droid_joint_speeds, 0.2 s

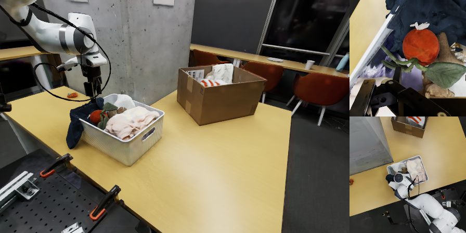R joints 6 30 19 -107 -14 134 83, 587 256 238, 0 0 -100, 77 64 0, 88. Camera 168 -435 621, 72 44 -54, 55 -83 6

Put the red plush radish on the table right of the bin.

[0.02, 0.09, -0.03, -0.06, -0.05, 0.14, 0.01, 0.00]
